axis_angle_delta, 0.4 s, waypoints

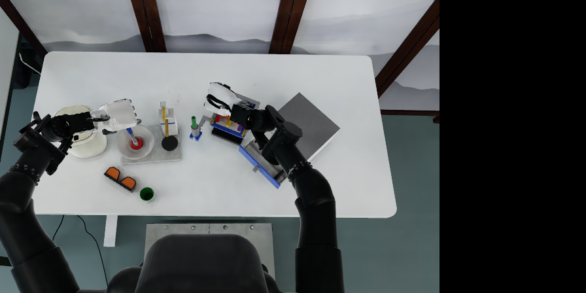R 590 -60 141, 11 -4 -99, 40 92 0, 20, tips -55 127 175, -62 173 194, -61 125 142, -81 131 131, -100 135 121. L 516 237 145, 0 -1 -100, 40 -92 0, 64, tips 43 97 194, 49 185 206, 49 121 147, 71 121 140, 92 120 134. Camera 59 -41 1165, 36 -1 -93, 0 -100 1

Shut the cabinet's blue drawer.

right position: -4.2 0.6 0.7; rotation: -0.81 0.48 -0.34 6.5; gripper: 2.6; thumb: 0.0 0.0 0.0; index: 0.0 -0.1 0.0; middle: 0.0 0.0 0.0
left position: 0.0 0.0 0.0; rotation: -0.96 -0.27 0.04 0.1; gripper: 6.6; thumb: 0.0 0.1 0.0; index: 0.0 -0.1 0.0
